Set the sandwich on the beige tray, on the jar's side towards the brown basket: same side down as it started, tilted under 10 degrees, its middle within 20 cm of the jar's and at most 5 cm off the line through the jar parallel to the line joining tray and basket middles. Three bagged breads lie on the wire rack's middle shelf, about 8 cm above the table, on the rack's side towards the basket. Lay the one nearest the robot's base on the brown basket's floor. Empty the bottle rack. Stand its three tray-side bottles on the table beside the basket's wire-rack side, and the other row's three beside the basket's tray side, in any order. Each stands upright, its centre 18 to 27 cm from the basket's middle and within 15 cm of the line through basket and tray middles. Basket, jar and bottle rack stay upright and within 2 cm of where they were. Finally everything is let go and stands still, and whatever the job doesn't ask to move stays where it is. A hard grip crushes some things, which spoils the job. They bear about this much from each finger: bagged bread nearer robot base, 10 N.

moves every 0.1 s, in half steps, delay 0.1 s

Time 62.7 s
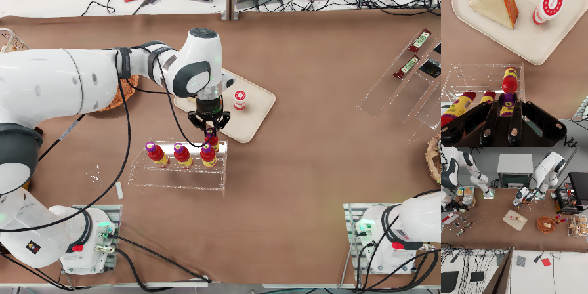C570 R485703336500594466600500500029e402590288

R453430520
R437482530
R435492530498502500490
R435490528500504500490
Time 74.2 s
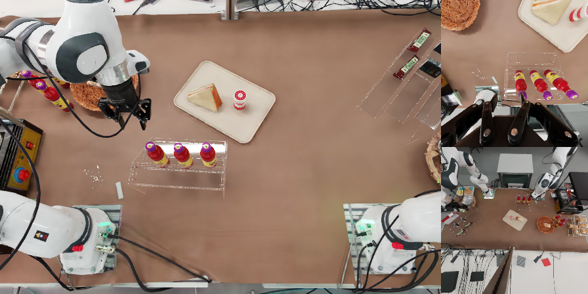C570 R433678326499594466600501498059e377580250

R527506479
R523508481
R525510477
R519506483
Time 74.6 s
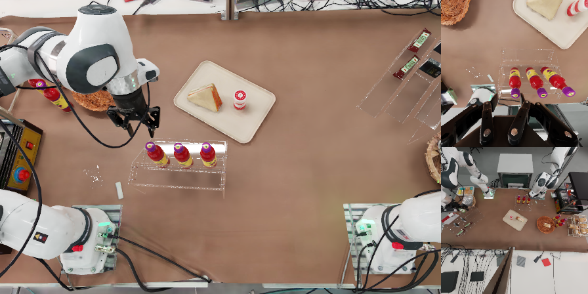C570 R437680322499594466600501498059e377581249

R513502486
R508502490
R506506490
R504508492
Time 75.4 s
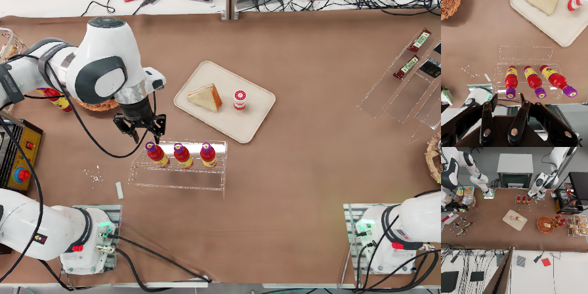C570 R440683319499594466600501499059e377581248

R502498498
R502496498
R502496498
R502496498
R500496498
R500498498
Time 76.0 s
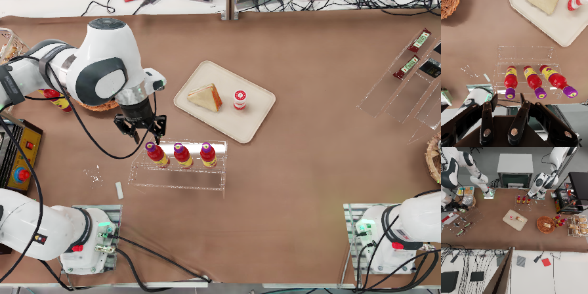C570 R440683319499594466600500499059e377581248

hold
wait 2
R500512496
R502524494
R502530494500498500500
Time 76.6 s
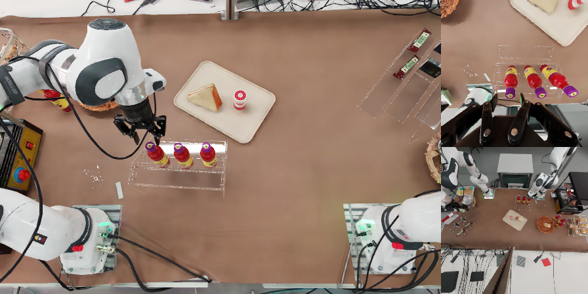C570 R440685318499594466600500499059e377581248

R504524498
R502516498
R502516496
R502518496
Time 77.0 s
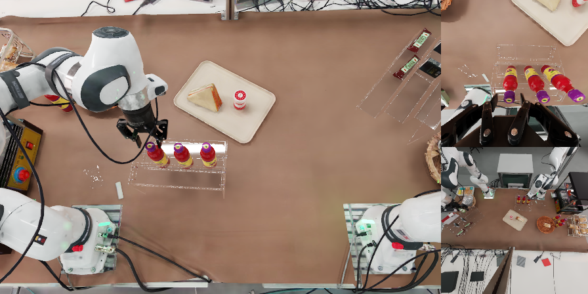C570 R441689317499594466600500499059e377581249

R502518496
R502512498
R500508498500500500460
R500504500500500500460
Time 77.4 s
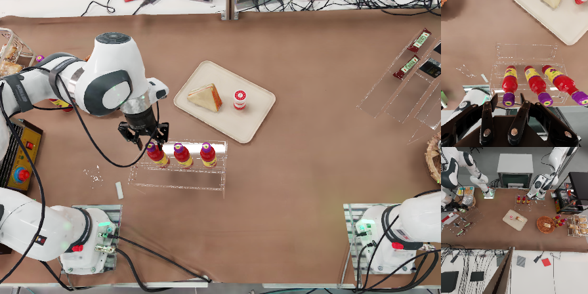C570 R441691316499594466600500500056e377581249

R500504500500500500460
R500502500500500500460
R500502500500500498464
R500502500500500500471
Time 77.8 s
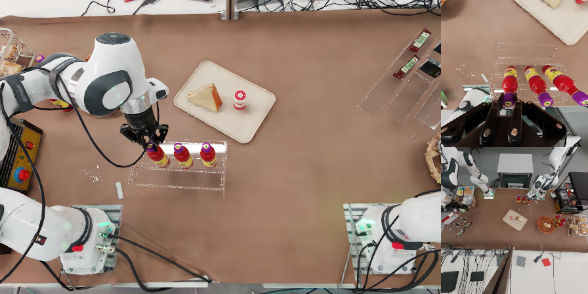C570 R441691316499594466600500500029e377580249

R500502500500500500471
R500502500500500500471
hold
R500458502
R500412502
R495400524
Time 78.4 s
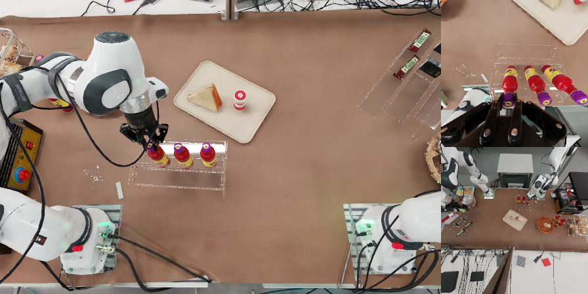C570 R441687317500594466600500500029e377580250

R488428546
R485482567
R483498571
R481496571
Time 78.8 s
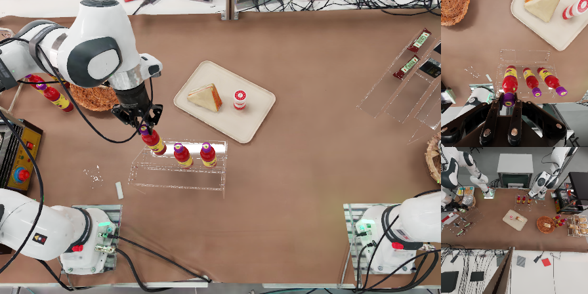C570 R439677328500594465600500500029e378580254

R472500565
R466510563
R460516559
R458516554
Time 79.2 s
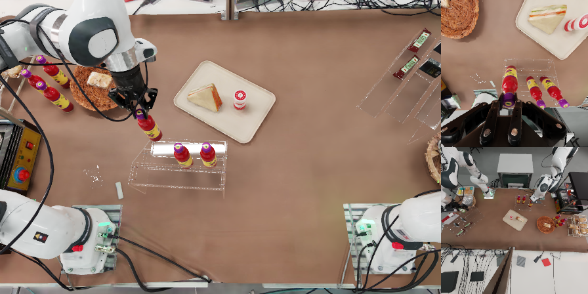C570 R432680341500594465600500500029e380580263

R454518550
R450522546
R450524546
R450522546
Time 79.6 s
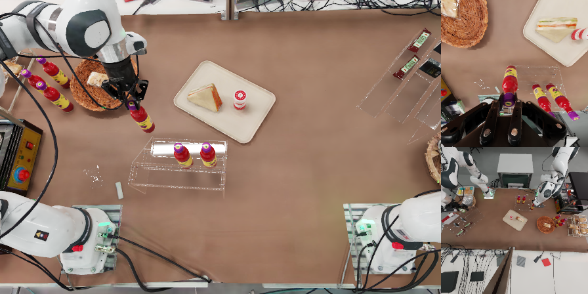C570 R423685351500594465600500500029e381581270

R450520548
R450524546
R452526546
R452528544
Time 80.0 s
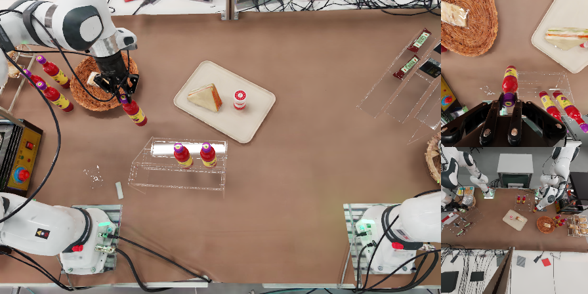C570 R414691359500594465600500500029e381582276

R454530544
R454534542
R459534538
R473520525
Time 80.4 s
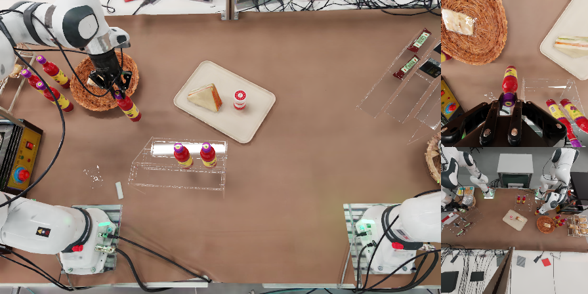C570 R404700368500594465600500500029e382584285

R483516517
R487518514
R483526515
R483522515
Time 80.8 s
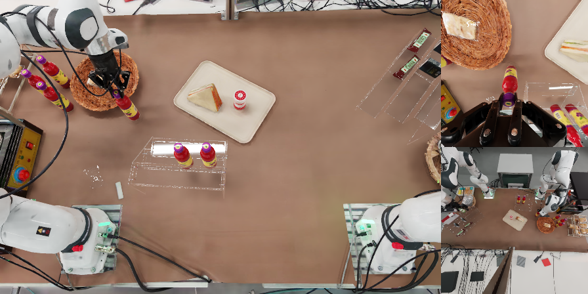C570 R401706371500594465600500500029e382586289

R490506510
R494504506
R494506504
R494512504
